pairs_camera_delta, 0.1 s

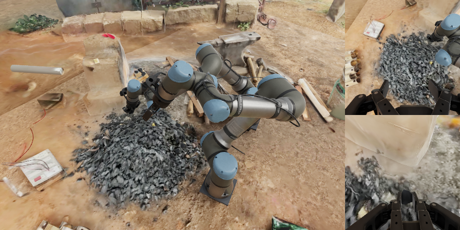R -294 -27 1533, -22 47 85, 76 -46 45, 27. L -99 -6 972, -44 45 78, 49 -60 63, 88. Camera 1289, 0 -70 -71

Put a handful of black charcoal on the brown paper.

R: position x=+12 y=-57 z=-33 rotation rx=-0.1 ry=-0.3 rz=+0.3 grip=-27
